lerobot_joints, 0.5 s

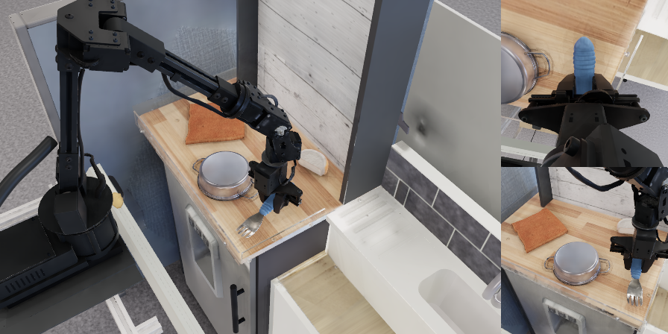R joints -20 15 27 -2 50 145, 274 -109 42, -1 0 -100, 29 -96 -1, 22. Camera -42 -545 700, 36 58 -73, 84 -54 -1
{"j1.pos": -20.2, "j2.pos": 15.2, "j3.pos": 27.4, "j4.pos": -2.2, "j5.pos": 50.3, "j6.pos": 144.5, "grip.pos": 39}

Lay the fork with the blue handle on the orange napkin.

{"j1.pos": -19.8, "j2.pos": 14.0, "j3.pos": 26.9, "j4.pos": -2.3, "j5.pos": 51.6, "j6.pos": 138.9, "grip.pos": 0}
